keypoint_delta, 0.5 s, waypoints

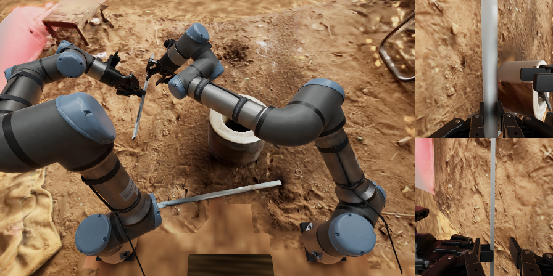R -249 658 703, -70 71 2, 71 70 0, 44. L -301 693 660, 71 71 0, 71 -71 0, 21. Camera 941, -1 85 52, 100 1 0

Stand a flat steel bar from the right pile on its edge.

R487511497495494497501502497 L500500500485514500514485500
